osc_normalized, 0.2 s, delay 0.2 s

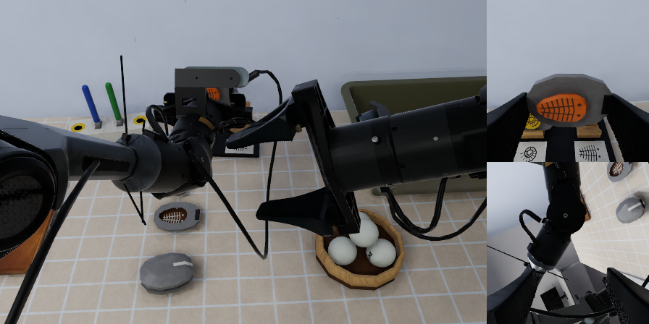R 271 18 241, 17 89 -42, -36 -34 -87, 73. L 547 85 133, 97 -10 -23, -9 -100 2, 72. Camera 10 27 525, 70 1 -71, -1 -100 -2

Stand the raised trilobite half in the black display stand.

[0.000, 0.000, 0.000, 0.000, 0.000, 0.000, -0.49, 0.022, -0.027, -0.110, 0.001, 0.009, 0.002, -0.13]
